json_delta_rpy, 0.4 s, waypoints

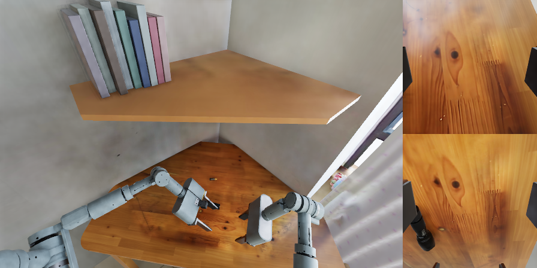R 358 -165 109, 10 33 -94, -96 29 0, 88. L 398 -39 118, -21 -66 -72, -96 29 1, 88. Base. Head 0 41. Camera 70 0 875, 76 1 -66, 1 -100 1

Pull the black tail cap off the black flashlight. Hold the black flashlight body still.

{"right": {"position": {"x": 0.0, "y": -0.1, "z": 0.0}, "grip": 0.99}, "left": {"position": {"x": 0.0, "y": 0.0, "z": -0.1}}, "base": {"forward": 19.7, "left": 2.7, "turn_left": 0.4}}
